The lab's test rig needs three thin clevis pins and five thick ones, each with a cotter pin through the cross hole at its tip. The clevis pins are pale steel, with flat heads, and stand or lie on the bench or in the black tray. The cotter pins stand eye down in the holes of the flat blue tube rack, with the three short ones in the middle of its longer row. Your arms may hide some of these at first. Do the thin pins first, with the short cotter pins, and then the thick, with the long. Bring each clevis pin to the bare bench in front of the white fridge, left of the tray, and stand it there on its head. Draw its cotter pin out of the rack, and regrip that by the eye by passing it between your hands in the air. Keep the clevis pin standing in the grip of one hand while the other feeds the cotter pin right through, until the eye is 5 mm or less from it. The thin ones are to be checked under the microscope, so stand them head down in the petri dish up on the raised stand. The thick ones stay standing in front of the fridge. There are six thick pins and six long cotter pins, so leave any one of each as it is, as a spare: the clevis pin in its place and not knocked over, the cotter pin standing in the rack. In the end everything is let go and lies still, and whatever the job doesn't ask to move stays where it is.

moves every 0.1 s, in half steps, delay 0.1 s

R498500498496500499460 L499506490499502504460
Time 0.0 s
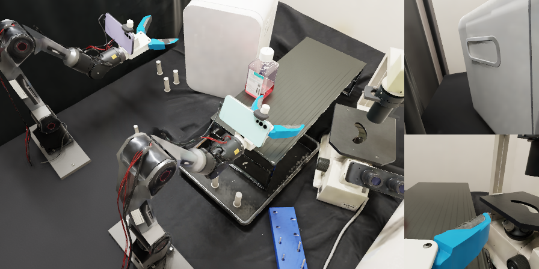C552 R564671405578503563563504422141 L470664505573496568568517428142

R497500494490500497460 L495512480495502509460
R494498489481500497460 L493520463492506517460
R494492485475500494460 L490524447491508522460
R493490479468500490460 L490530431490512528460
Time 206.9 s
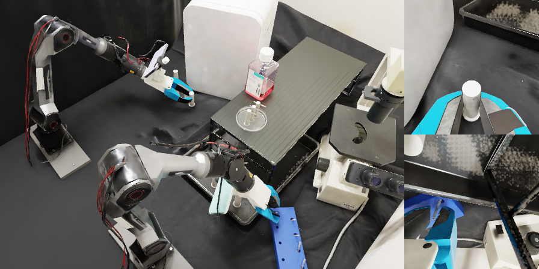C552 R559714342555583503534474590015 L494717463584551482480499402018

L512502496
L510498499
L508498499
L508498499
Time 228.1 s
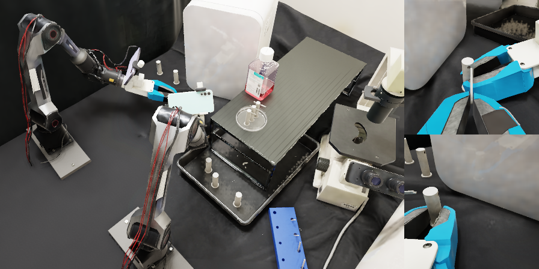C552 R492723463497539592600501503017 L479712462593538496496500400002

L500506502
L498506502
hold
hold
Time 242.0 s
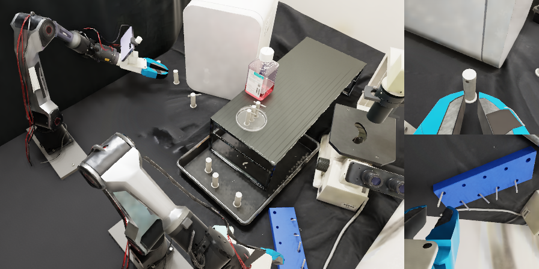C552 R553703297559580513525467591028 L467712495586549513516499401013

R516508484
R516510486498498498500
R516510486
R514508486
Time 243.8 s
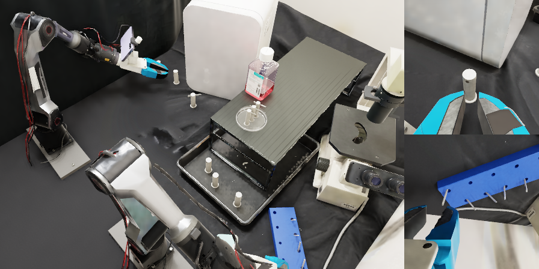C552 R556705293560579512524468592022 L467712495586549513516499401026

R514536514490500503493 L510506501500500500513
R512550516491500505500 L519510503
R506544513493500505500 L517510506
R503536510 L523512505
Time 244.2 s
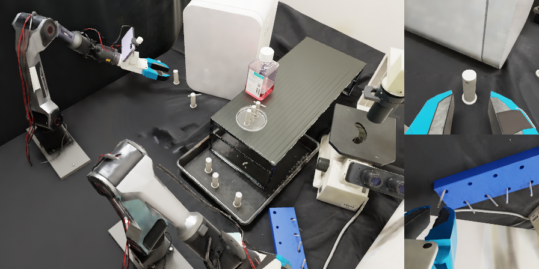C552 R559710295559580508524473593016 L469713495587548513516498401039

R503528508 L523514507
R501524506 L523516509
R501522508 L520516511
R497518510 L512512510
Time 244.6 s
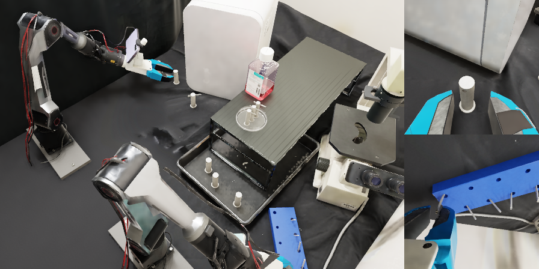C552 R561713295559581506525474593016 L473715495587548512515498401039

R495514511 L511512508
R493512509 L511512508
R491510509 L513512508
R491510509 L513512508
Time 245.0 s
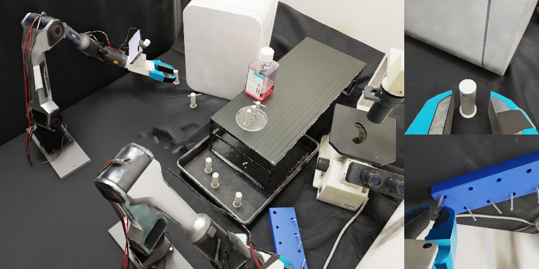C552 R561714295559580506525474593016 L475716496587548513515498401039

R491510509 L509510507
R493508507 L505508505
R497504505 L501506504
L499504504
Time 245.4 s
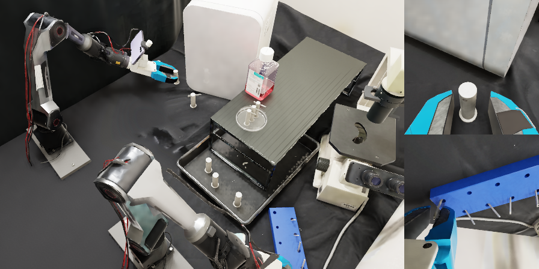C552 R560715296558581507525474593016 L476717496587548513516498401039

L499504504
L501502504
hold
hold
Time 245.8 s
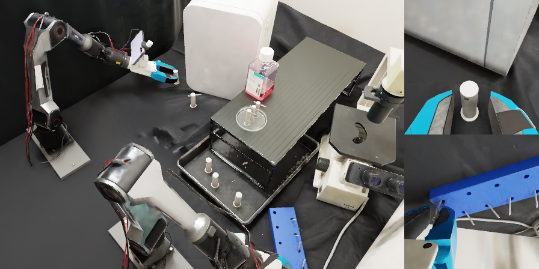C552 R560715296558581507525474593016 L476717496586549513516499401039

hold
hold
R500498498500500500484 L500500500500500500461
R502498500500500500484 L500500500500500500461
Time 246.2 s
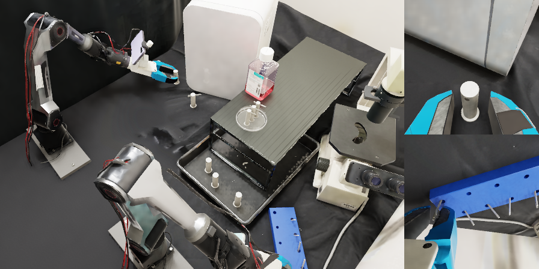C552 R560715296558581507525474593004 L476717496586549513516499401024

L500500500500500500477
L500500500500500500483
L501488494500498500483
L501476490498496498483
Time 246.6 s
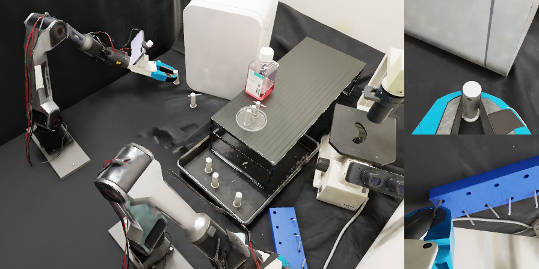C552 R560715296558581507524474593002 L476717496586549514516499401018

L502468473495490497490
L506460459493486491490
L512460446494482489490
L516464441496480488490
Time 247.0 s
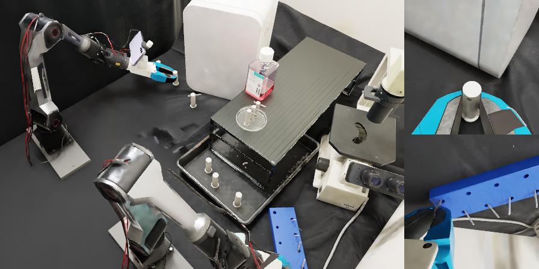C552 R560715296558581507525474593002 L476715491585549518523496403018

L514470441501482490490
L512474444501482492490
L511476448503486493490
L511478450505488495490
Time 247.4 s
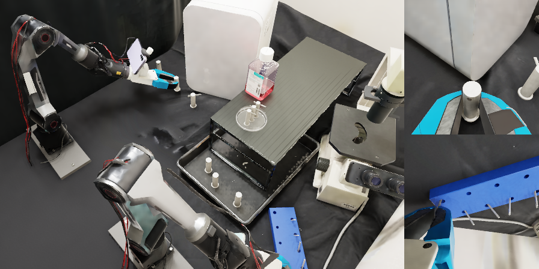C552 R560715296558581507524474594002 L478714480584548526532495405018

L511478454505490495490
L510480456506492497490
L510482460504494497490
L511482462504494497490
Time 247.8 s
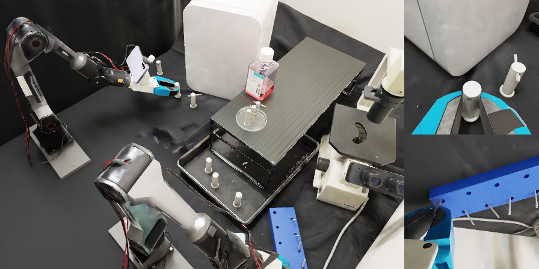C552 R560715296558581507524474594002 L479714472581549531536498407018

L509484466503496495490
L510486468503496495490
L508488473503498495490
L508488475503498495490
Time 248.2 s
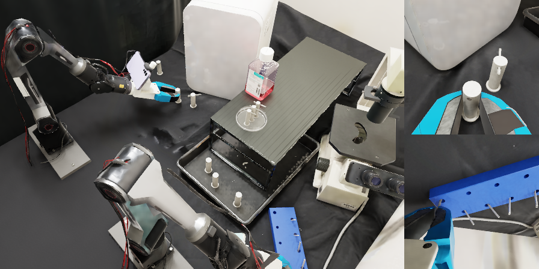C552 R560715296558581507524474594002 L479715466580551532538498408018

L509490478503498495490
L510490482503498495490
L509486491503500493490
L507490495503500493490
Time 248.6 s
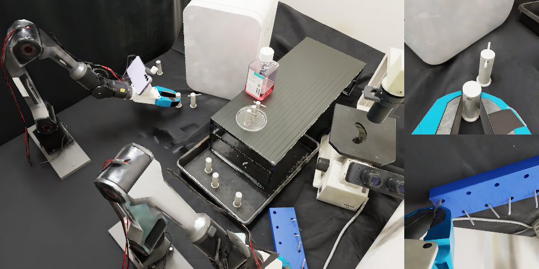C552 R560715296558581507524474594002 L480717462579552533539499408018

L507494495503500493490
L509494495505500493490
L507498495503500493490
L506502497
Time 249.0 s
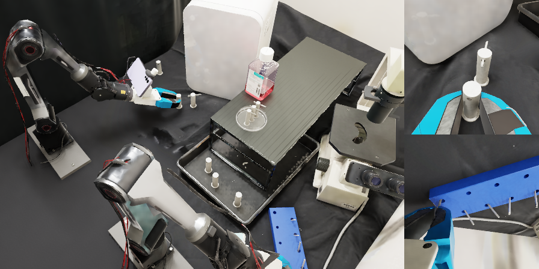C552 R560715296558581507524474594002 L481717462579551534540499408018

hold
hold
hold
hold
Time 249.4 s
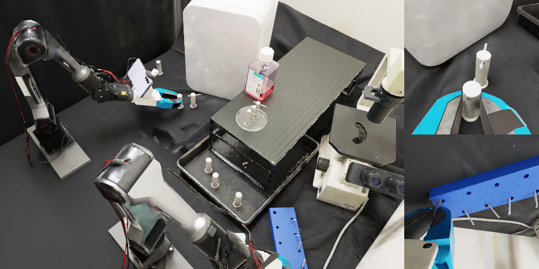C552 R560715296558581507524474594002 L481717462580549534540499408018

hold
hold
hold
hold
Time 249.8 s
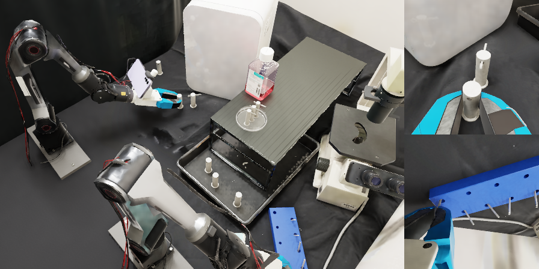C552 R560715296558581507524474594002 L481717462580549534540499408018

hold
R500494500 L500498498
R500486500 L500494498
R500478500 L493492497
R500472500 L489492495
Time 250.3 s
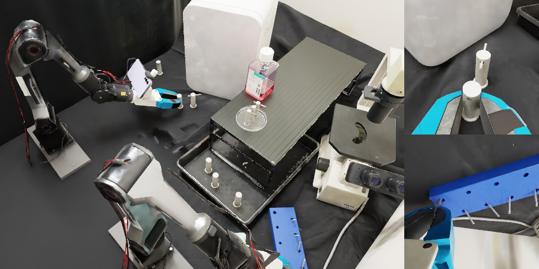C552 R560714296557582507525474593002 L481717462580549534540499408018

R500464502 L485494496
R500456502 L485496496
R500468502 L490494497
R500468502 L494496501
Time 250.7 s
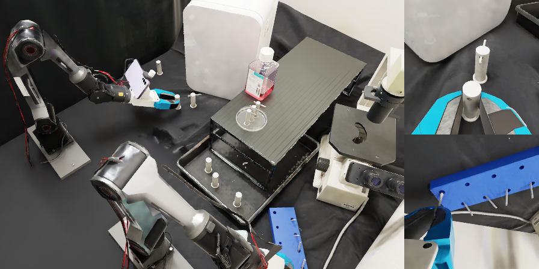C552 R561708296558581507525474593002 L479717461580549534540499408018

R498470502 L498498502
R498470502
R498472502 L498498502
R498476502
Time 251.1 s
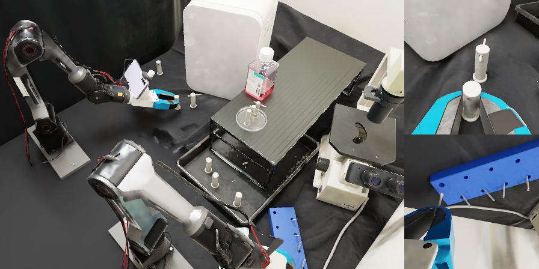C552 R561705296557582507525474593002 L478717460580549534540499408018

R498476502 L500498502
R498476502 L500500502
R500474502
R500480502
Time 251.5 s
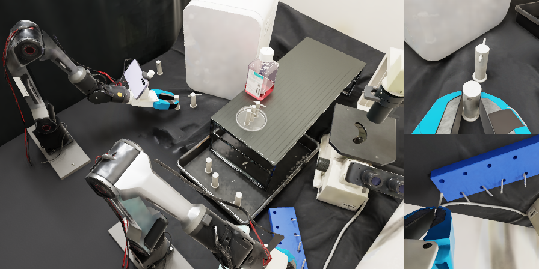C552 R561702296557582507525474593002 L478717460580549534539499408018

R500486502
R498492502
R498492502
R498494500
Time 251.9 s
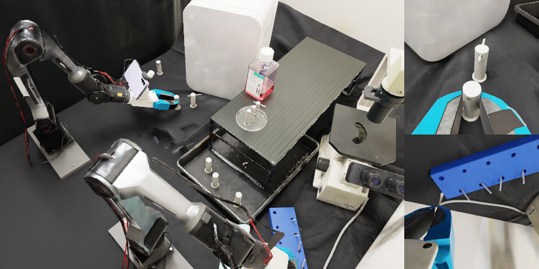C552 R561701296558581507525474593002 L478717460580549534539499408018

hold
hold
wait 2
R498500512504504499498 L500500500500500500514
R494500525508508499498 L500500500500500500514
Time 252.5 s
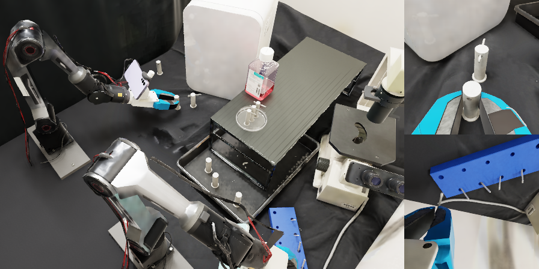C552 R561700296558581507524474593002 L478717460580549534539499408019

R487500548516514498498 L489492495500500500511
R481504563520518499498 L476484489
R476502572524520499498 L467470485
R475500576526520496498 L463464483
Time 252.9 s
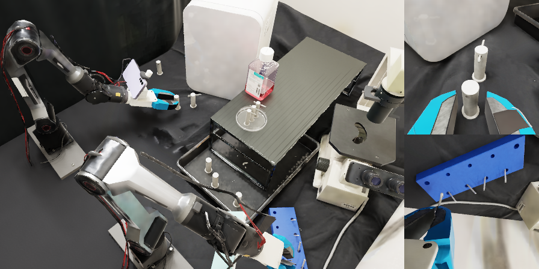C552 R558699306560580511531465589002 L476714459581548534539499408030

R476500570524518497498 L463466485
R476502570524516497498 L473476484505506505500
R474500572524516497498 L483484480511514506500
R473498577523516495498 L489488479517518506500
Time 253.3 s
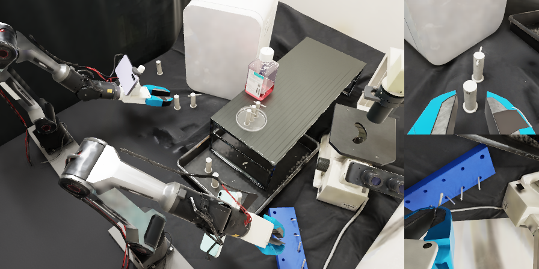C552 R554698319562577516536453581002 L473708457582547533537501407030

R471498577526514496498 L493488477521522505500
R468498575526512496498 L493488479525522504500
R468500575526508496498 L497484480527522502500
R466498574525506494498 L501478480526522500500
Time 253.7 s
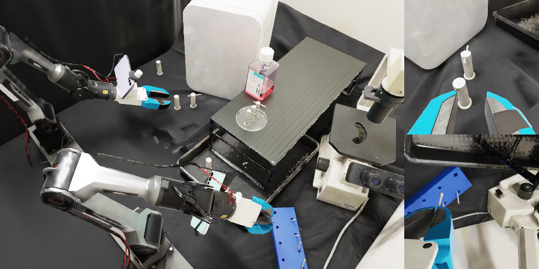C552 R548698333565572524539442571002 L472708453584546527524512404030

R464498574525504494498 L503476481526522498500
R464498574525502494498 L503476479526524498500
R478500546516502498498 L502482486520516499500
R476498544518500497498 L502482486520516499500
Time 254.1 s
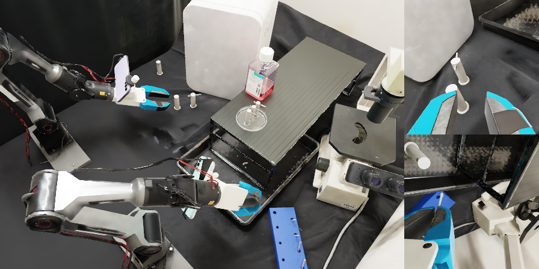C552 R541697346566567533538432563002 L473705449587543522512524404030

R471496553520498497498 L502482486522518499500
R463496568524494497498 L503480481524522499500
R474500546518498497498 L504482485518516497500
R474498544518496497498 L504482483520516497500
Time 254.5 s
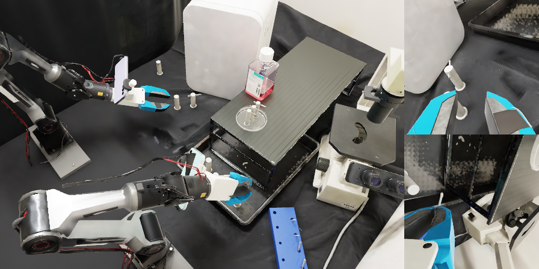C552 R536697355565563542535425556002 L473704447589541517503533406030

R467496551520492497498 L502482484522518497500
R457496567524488499498 L501480482524522499500
R470498547518492499498 L502484486518516497500
R468498545518492499498 L504484483518518497500
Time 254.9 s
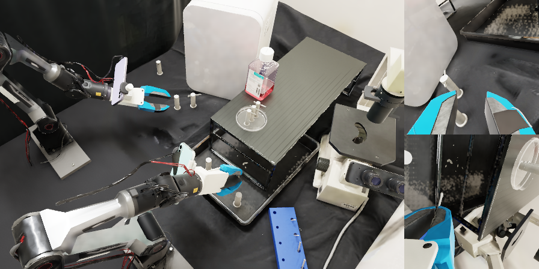C552 R529696365562557553532419550002 L474702443591540512493542409030

R463496550520490499498 L504480485522518497500
R453496563522486501498 L503482481524522497500
R449496566525484502498 L505482479526524496500
R447492568525482502498 L507480479525526494500
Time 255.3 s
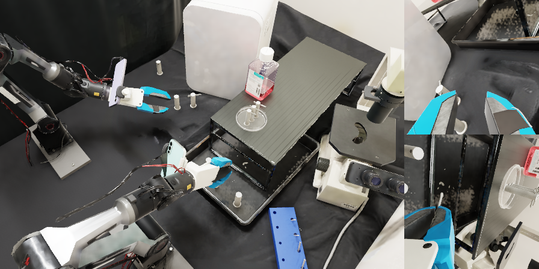C552 R522696374557552564530415543002 L474700440593537505485551415030

R447490568525482502498 L509482478526526496500
R447488568525482506498 L509480480525526494500
R445486567525482508498 L509480480525526494500
R447490564524482511498 L507480481525526494500
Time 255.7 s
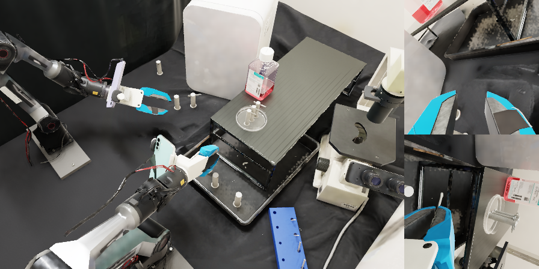C552 R512693386547542577526409534002 L475698436594535496474561425030

R444494563520480513498 L507482481525528494500
R444496563520478515498 L507482481525528494500
R450496558518478514498 L508484483523526495500
R447496554518472516498 L507482481525530494500
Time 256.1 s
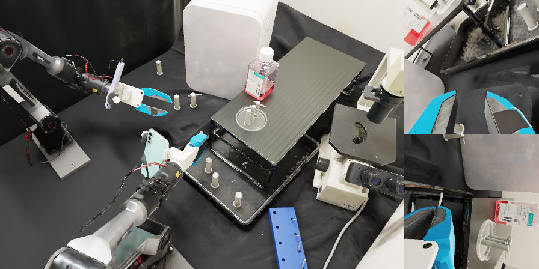C552 R504692396537536586529408526002 L476696431593534485464569437030

R455500539514476512498 L506486489520522495500
R441502541514470516498 L506486487521526493500
R435506542513466522498 L506486485523528493500
R435504542514464528498 L508484483525532492500
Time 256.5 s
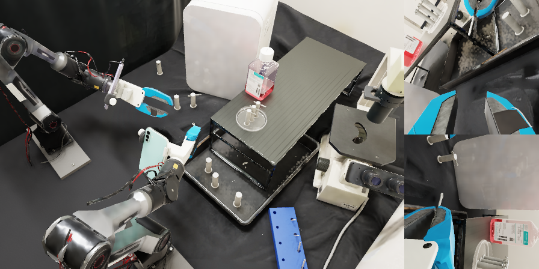C552 R498691403523531592531408523002 L477694428591533474458576451030

R439506541511464531498 L506486485523530493500
R449502540509468531498 L505488489521526493500
R466494529507478521498 L503490495515516494500
R477498524507484517498 L504492499512510496500
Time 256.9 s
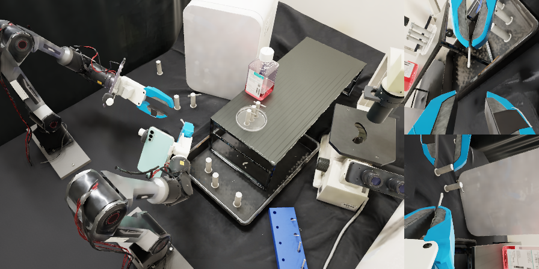C552 R490694409502530596541413526002 L477692424587534463453581465030

R483504523504488516498 L505494503510508497500
R485504522504490516498 L505494505510506497500
R488502518504492512498 L505494505508504497500
R490502518503494508498 L505494507506502497500
